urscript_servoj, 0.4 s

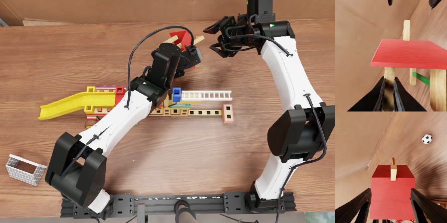R joints 5 116 109 -49 -35 61, 506 -114 232, 44 61 -66, -50 -44 -74, 53. L joints -33 101 74 -2 -17 49, 468 6 226, 86 -23 -46, -51 -43 -74, 13. Camera 27 32 872, 34 0 -94, -2 -100 -1
servoj([0.0795, 2.0192, 1.9053, -0.8482, -0.6126, 1.0648]) # right
rq_move(104) # right
servoj([-0.5751, 1.7546, 1.2881, -0.0281, -0.2889, 0.8533]) # left
rq_move(218) # left

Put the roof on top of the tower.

servoj([0.0931, 2.0530, 1.9296, -0.8477, -0.6271, 1.0674]) # right
rq_move(102) # right
servoj([-0.5743, 1.7564, 1.3002, -0.0249, -0.2861, 0.8507]) # left
rq_move(255) # left
